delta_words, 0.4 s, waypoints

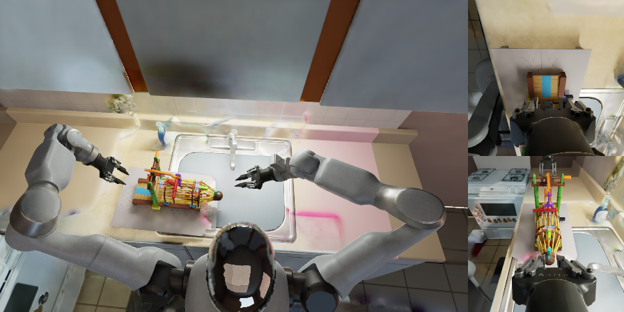R 21 992 481, -77 63 8, 9 -1 100, 24. L -448 1030 516, 40 91 -3, 7 0 100, 44. Camera 1228, 1 85 52, 100 -1 0

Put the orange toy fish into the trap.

done
